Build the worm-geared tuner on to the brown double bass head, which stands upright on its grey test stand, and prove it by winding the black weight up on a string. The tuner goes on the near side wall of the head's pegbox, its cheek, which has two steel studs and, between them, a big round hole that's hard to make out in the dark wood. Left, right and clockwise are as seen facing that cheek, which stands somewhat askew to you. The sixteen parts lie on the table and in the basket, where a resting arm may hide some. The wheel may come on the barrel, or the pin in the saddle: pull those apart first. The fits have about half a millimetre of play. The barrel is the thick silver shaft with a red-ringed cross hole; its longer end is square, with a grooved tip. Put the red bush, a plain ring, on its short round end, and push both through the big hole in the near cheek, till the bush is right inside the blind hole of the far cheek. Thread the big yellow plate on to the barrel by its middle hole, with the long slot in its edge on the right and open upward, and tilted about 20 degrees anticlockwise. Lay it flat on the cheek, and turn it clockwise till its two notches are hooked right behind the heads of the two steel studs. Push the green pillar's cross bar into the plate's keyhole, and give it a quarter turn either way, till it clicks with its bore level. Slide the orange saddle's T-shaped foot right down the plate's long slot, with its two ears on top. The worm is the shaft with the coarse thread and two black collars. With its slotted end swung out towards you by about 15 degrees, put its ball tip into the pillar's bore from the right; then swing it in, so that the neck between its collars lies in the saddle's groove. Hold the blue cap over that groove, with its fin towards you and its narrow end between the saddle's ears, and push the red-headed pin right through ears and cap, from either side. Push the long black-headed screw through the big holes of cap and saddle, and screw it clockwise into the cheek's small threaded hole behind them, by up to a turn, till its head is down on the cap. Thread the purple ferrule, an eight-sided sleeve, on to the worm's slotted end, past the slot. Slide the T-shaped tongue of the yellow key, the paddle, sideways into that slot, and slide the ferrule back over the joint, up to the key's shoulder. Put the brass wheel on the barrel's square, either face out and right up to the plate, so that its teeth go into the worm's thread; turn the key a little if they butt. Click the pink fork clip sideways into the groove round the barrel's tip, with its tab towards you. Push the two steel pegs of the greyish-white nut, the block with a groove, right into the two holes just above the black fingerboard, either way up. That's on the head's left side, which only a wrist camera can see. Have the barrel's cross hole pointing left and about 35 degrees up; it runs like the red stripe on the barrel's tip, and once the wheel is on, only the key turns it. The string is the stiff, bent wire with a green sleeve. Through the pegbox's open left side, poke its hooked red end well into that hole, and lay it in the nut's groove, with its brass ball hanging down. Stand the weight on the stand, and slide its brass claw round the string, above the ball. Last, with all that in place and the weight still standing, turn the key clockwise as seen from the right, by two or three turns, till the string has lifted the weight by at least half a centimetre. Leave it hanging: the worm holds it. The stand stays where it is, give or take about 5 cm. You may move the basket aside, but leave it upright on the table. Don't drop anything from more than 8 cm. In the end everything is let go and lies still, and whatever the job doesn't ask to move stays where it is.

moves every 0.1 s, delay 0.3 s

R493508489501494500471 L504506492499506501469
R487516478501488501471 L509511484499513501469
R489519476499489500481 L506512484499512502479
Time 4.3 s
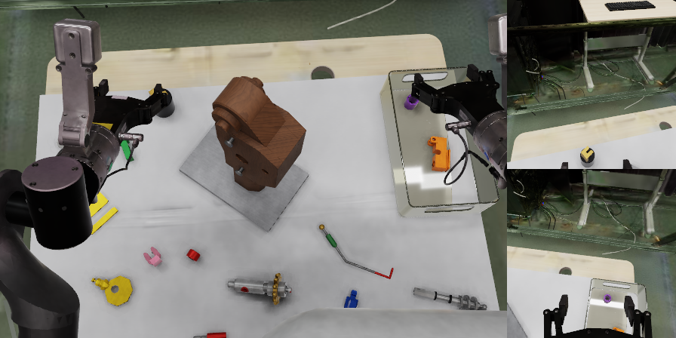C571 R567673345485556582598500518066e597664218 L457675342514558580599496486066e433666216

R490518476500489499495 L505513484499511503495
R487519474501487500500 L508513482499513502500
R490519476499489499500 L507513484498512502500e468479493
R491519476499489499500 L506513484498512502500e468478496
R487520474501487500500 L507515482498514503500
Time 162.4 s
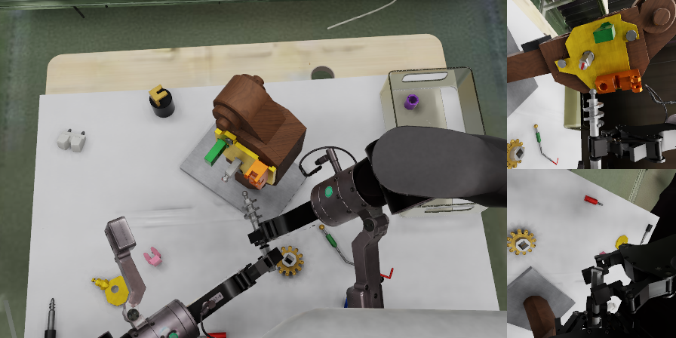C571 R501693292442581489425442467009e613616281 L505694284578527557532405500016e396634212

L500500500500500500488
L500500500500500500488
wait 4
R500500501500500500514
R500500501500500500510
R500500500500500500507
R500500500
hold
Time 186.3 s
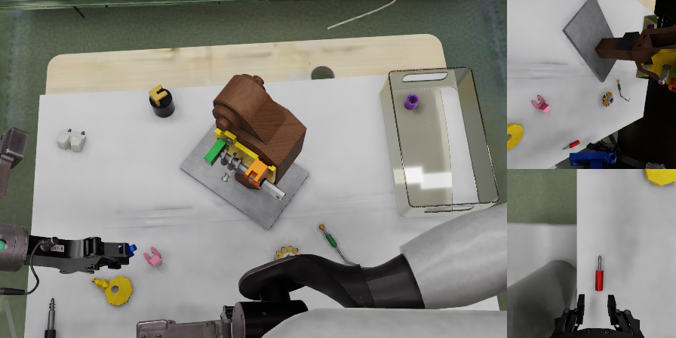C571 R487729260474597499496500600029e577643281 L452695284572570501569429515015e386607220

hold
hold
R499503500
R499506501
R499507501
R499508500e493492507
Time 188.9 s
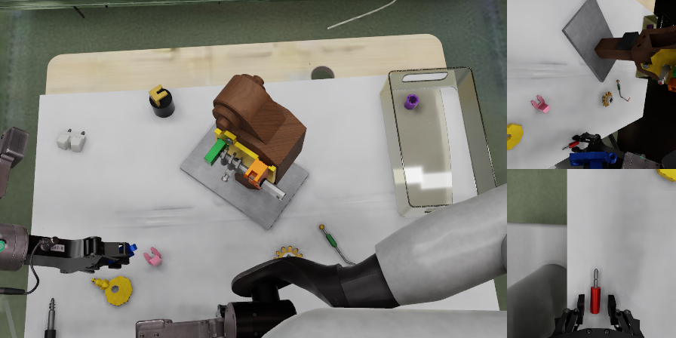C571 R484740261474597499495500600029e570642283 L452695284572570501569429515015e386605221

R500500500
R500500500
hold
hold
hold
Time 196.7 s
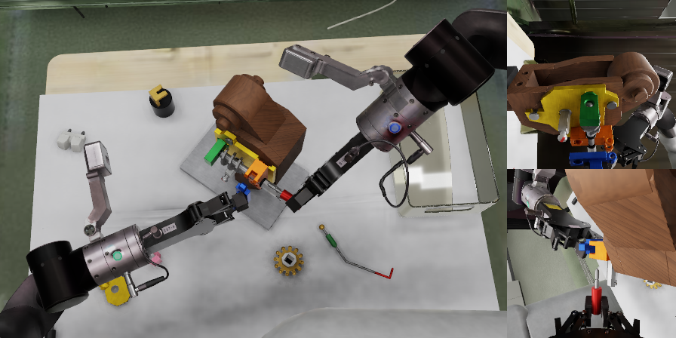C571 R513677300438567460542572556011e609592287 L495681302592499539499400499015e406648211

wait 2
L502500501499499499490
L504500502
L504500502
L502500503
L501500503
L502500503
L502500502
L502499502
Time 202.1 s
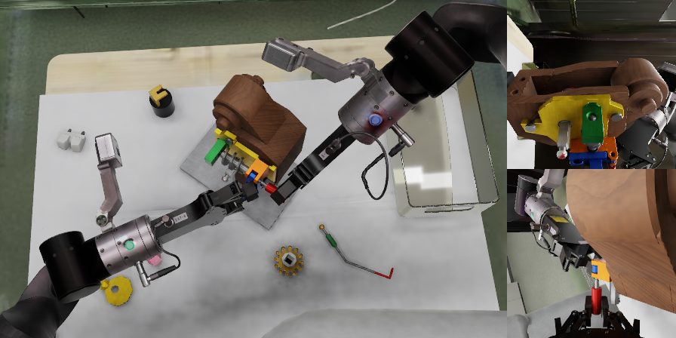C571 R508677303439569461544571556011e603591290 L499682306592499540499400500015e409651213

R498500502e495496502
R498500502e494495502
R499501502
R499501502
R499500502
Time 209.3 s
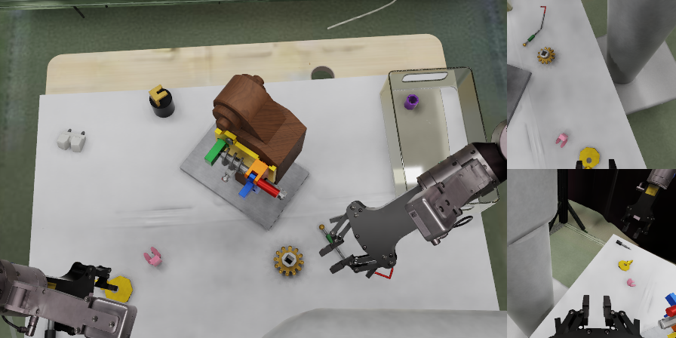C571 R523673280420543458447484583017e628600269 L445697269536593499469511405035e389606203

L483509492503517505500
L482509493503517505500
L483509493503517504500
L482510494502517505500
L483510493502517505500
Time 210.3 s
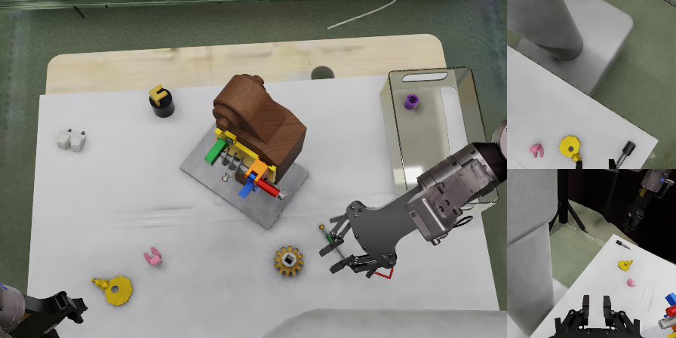C571 R523673280420543458447484583017e628600269 L428706262518598491416511446035e389607202

L481515497501517505500
L481517498501517504500
L481517499500516504500
L487511499500510503500
L492511499500506502500
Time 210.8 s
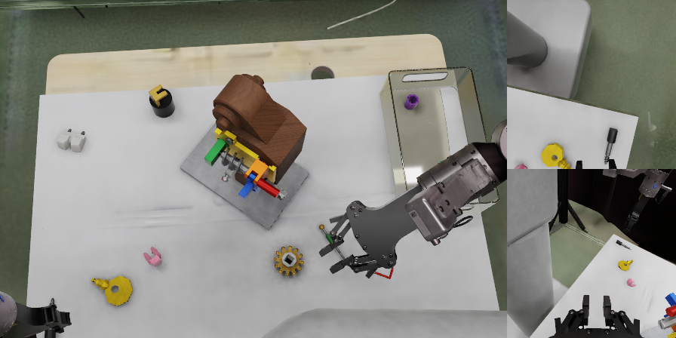C571 R523673280420543458447484583017e628600269 L418714261506599491402505480035e388606205

L494514499500504502500
L494513500500504502500
L494510500500503501500
L494509500500502501500
L495508500500502501500
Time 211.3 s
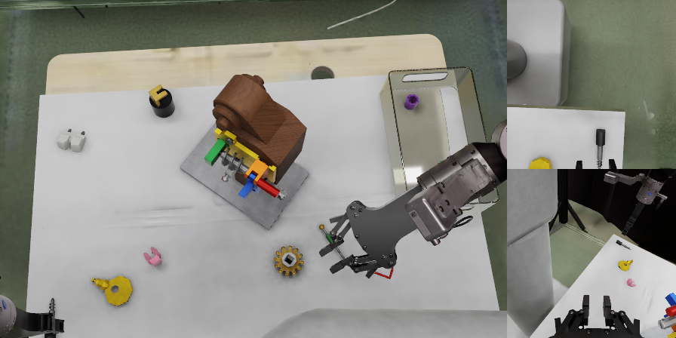C571 R523673280420543458447484583017e628600269 L416719261503600491401502490035e387605211

L496507500500503501500
L495507500500503502500
L495508500
L496505499
L497502498
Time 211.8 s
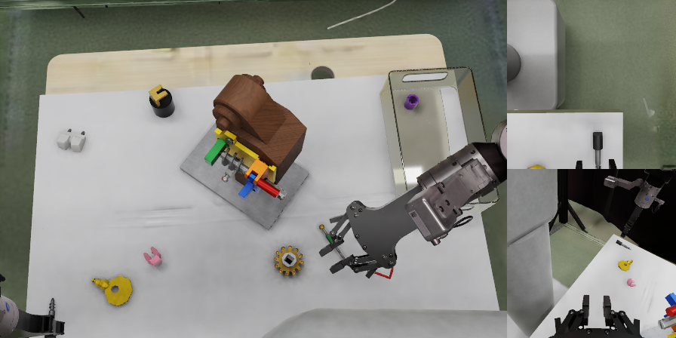C571 R523673280420543458447484583017e628600269 L414723261501600492400501494035e386603216

L498501499
L498501499
L498501499
L498501499
L498501499
L498501499
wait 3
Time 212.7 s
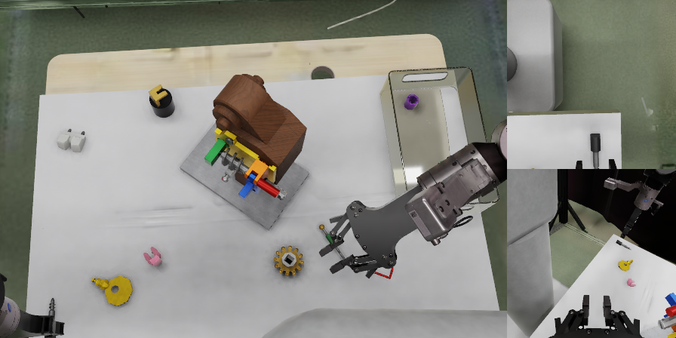C571 R523673280420543458447484583017e628600269 L413724261500600491400500495035e385601220

hold
L500503500
L500506499
L499507498
L499507497
L499507497
L500508497
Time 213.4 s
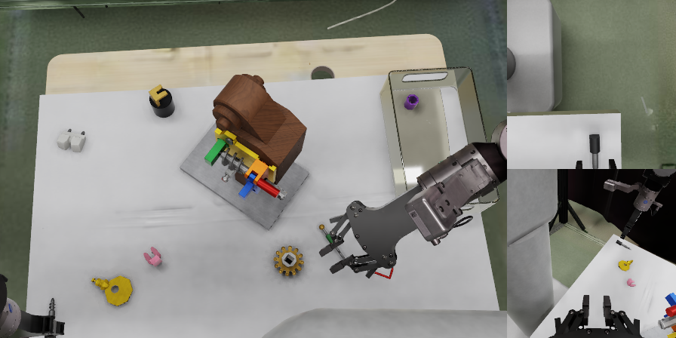C571 R523673280420543458447484583017e628600269 L413727261500600492400500494035e385599225

L500507498e503492523
L499507497
L498506499
L499507498
L500507499
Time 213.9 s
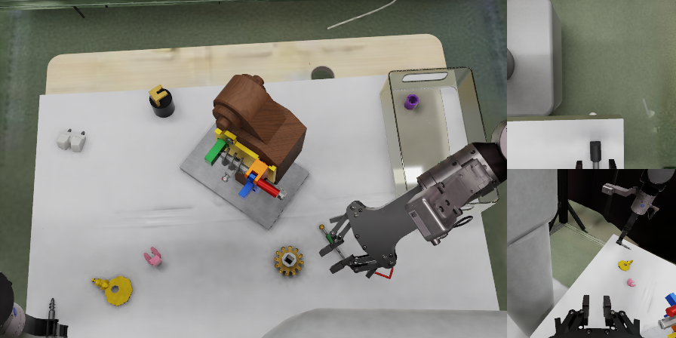C571 R523673280420543458447484583017e628600269 L413730260500600492400500495035e386597233

L500507498e505496521
L500507498e505497521
L499506498
L500507498
L500507499
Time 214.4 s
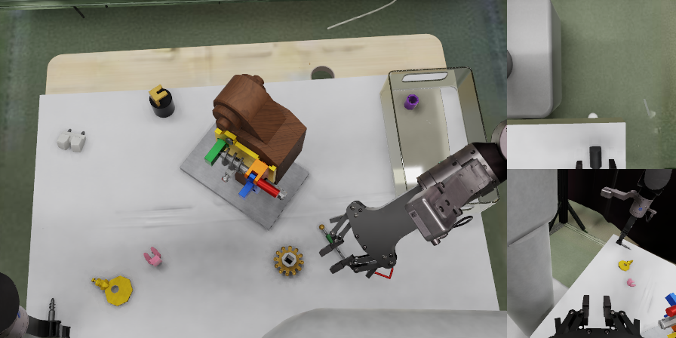C571 R523673280420543458447484583017e628600269 L413734260500600492400500495035e388596241

L500507499
L500507499
L500507499
L500508499e505503513
L501505500e505501511
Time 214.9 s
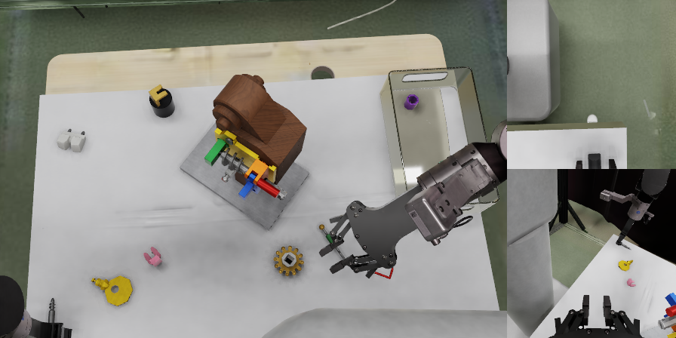C571 R523673280420543458447484583017e628600269 L413737259500600491400500495035e389598247

L500503499
L500502499
L500502499
hold
hold
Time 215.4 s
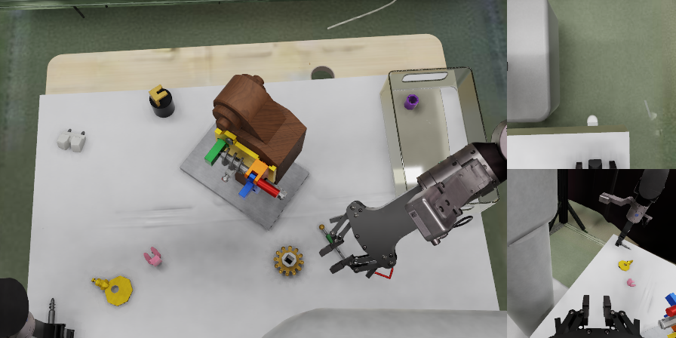C571 R523673280420543458447484583017e628600269 L413740259500600491400500495035e391599250

hold
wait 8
L500500501500500500465
L500500501500500500465
L500500500500500500478
L500500499500500500484
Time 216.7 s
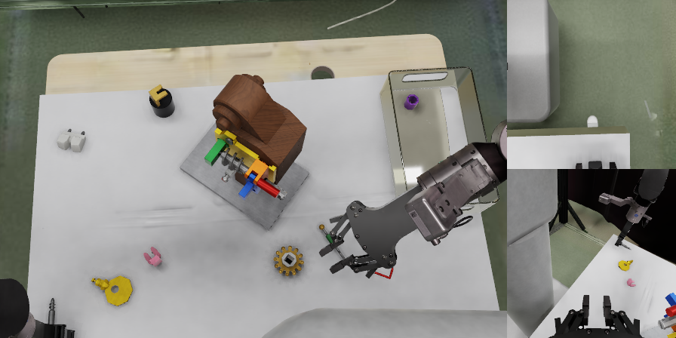C571 R523673280420543458447484583017e628600269 L413740259500600491400500495023e391599250

L500500499500500500484
L500500499500500500484
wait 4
R499501502505498494500 L502488500501499499490
R499502503510497488500 L503477500502497498490
R496498504512497487500 L509476502506490495490
R496498504512497487500 L511480503508486494490
R497497503508498493500 L512488502505490495490
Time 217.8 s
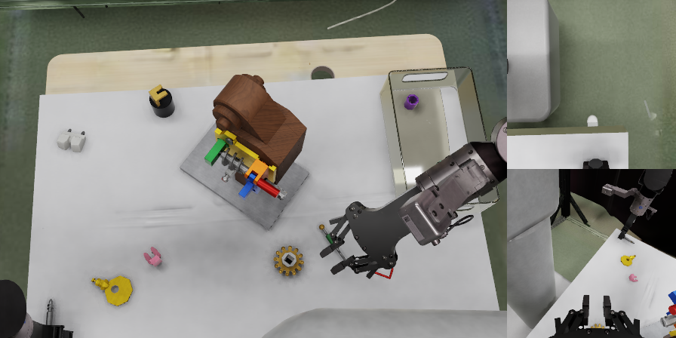C571 R523674281426553459444484581017e628598269 L413736258501600492400501493017e389597245

R497497503508497492500 L515489506507489494490e502483506
R498501504511497487500 L514487503508487493490
R496498503512496487500 L510486498507486494490
R497498503512496487500 L511487498507486494490
R497498502508497492500 L512488498507486493490
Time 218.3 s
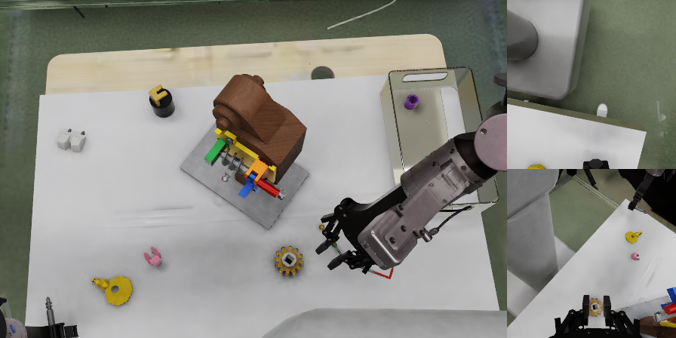C571 R522675282443576469436482575017e626591272 L420728259514599508406515469017e386591233

R497498501503499498500e498501502 L513489498508485492490
Re502505499 L513489498507485493490
L514489497507486492490
L515488498507486492490
L514489497506485492490
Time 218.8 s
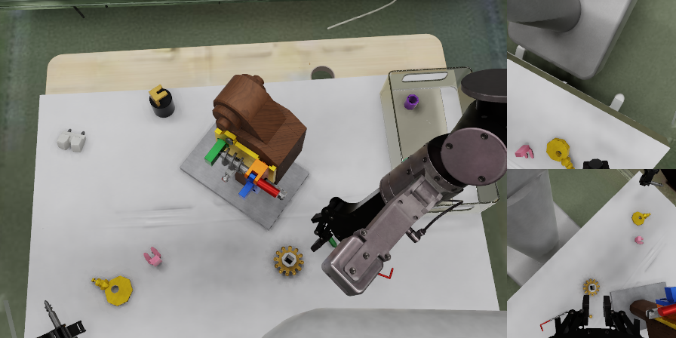C571 R521674283451583475432482571017e623588274 L427722258521594525420531449017e388585235

L516488498507485491490
L515488498507485490490
L516488498506486490490
L516488498506486490490
L518488499506486489490
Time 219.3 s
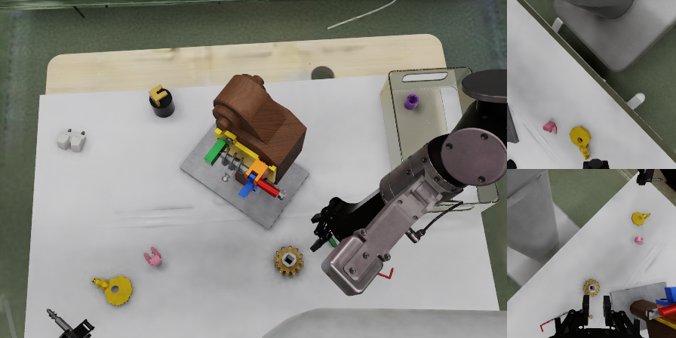C571 R521674283451583475433482572017e623588274 L434716258526585545442551436017e387586233

L518488499505486488490
L518487499505487487490
L518487499505488487490
L519487499505489486490
L520487500505489485490
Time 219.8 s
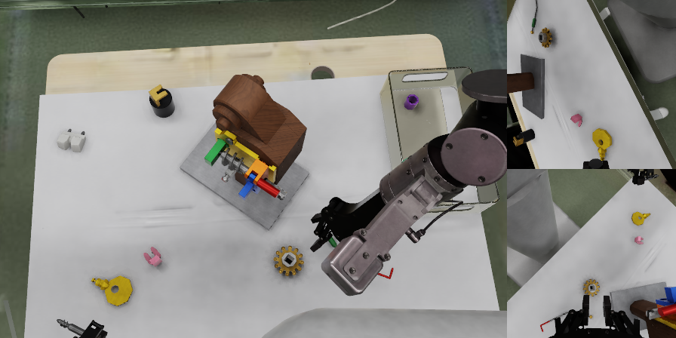C571 R521674283451583475433482572017e623588274 L444708259529572563475569432017e386592227

L520487500504491484490
L520486500503492484490
L520486502503495483490
L522485502503498482490
L520486504504502483490
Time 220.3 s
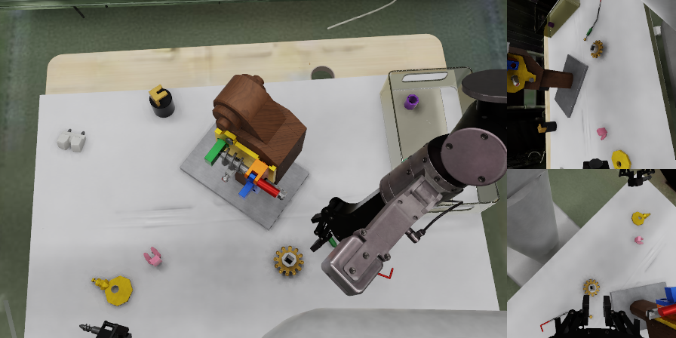C571 R521674283451583475433482572017e623588274 L455700260537557574507577437017e385598223

L519487505504504484490
L510492505503503491490
L509493505503505494490
L511493505503507493490
L509494506503507493490
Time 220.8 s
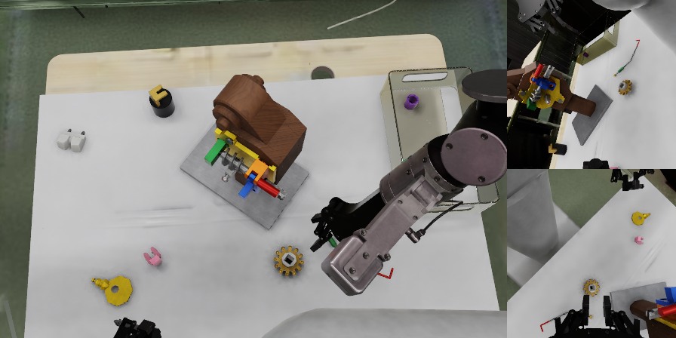C571 R521674283451583475433482572017e623588274 L465694261553541574525576440017e385601221

L505496505502505496490
L504497504502505497490
L505496503503506497490
L504497505503506498490
L504497505502506498490
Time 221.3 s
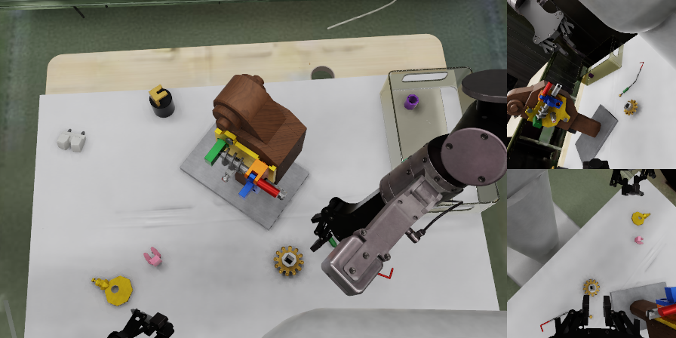C571 R521674283451583475433482572017e623588274 L469691262565532569526576441017e385601221

L504496504503506498490
L503497503502504499490
L500500503
L499500502
hold
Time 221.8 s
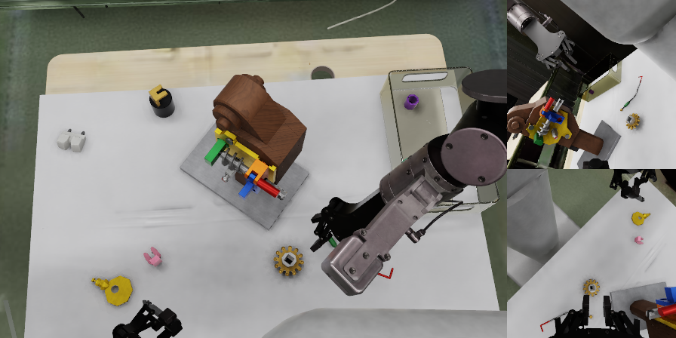C571 R521674283451583475433482572017e623588274 L472689264572528564523577441017e385601221

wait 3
L505497504503508499490
L511494506505515498490
L510494510507517499490
L509494509508517500490
L508495510508517502490
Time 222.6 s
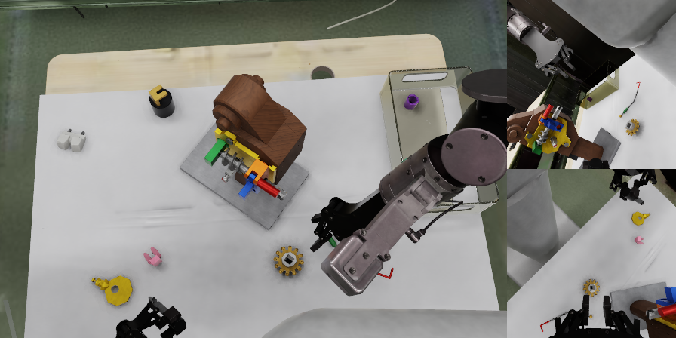C571 R521674283451583475433482572017e623588274 L475688265581524554516579441017e385602221

L507495510508517504490
L506495511508516505490
L506496510508515505490
L506496510509515506490
L506497511509515507490
